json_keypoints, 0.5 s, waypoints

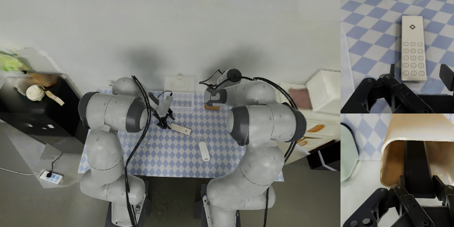R 638 -250 151, 42 0 -91, 1 100 0, 46. L 430 34 46, -19 -61 -77, -95 30 0, 69. Camera -93 23 1136, 48 2 -88, 5 -100 1
{"right": {"points": [587.7, -249.1, 260.3, 637.6, -282.4, 151.3, 638.0, -216.6, 151.2]}, "left": {"points": [452.7, 107.4, 137.7, 387.2, 47.2, 45.7, 471.9, 20.5, 45.7]}}

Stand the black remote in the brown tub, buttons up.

{"right": {"points": [588.1, -248.2, 261.3, 638.4, -288.1, 152.5, 638.7, -208.9, 152.4]}, "left": {"points": [452.9, 105.4, 128.2, 387.0, 45.4, 36.2, 472.4, 18.4, 36.3]}}
